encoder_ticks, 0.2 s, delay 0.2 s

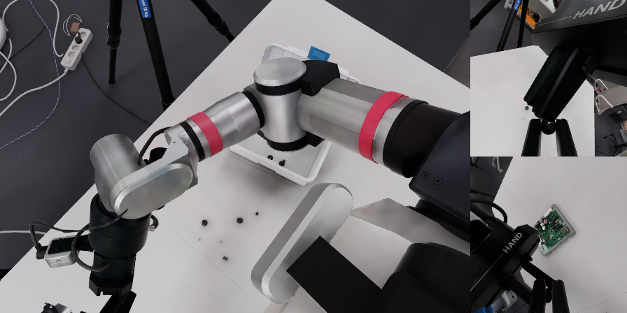R joints -77 -20 54 -82 100 -63 114, 303 173 293, -17 64 -75, 60 -53 -60, 6. L joints -9 74 -30 -102 -18 -44 -7, 275 183 272, 26 -92 -30, -69 -40 61, 14. Camera 151 19 940, 19 -24 -95, -78 -62 0
1175,1822,2667,1113,3181,1329,3347,6,1944,2888,1706,882,1845,1552,1964,14

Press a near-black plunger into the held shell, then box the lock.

1168,1822,2662,1119,3169,1318,3339,0,1944,2888,1707,882,1846,1553,1965,0
